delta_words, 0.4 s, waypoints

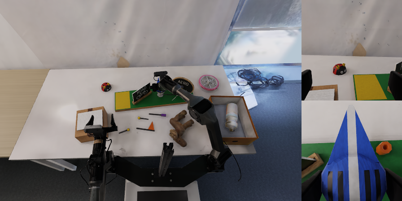R 59 856 668, -7 87 50, 99 0 13, 75. L -266 741 382, -8 2 100, 100 3 8, 99. Camera 966, -1 84 55, 100 1 0

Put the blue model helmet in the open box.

R right 5 up 38 near 2 tipaway 0 close 41 L right 0 open 1
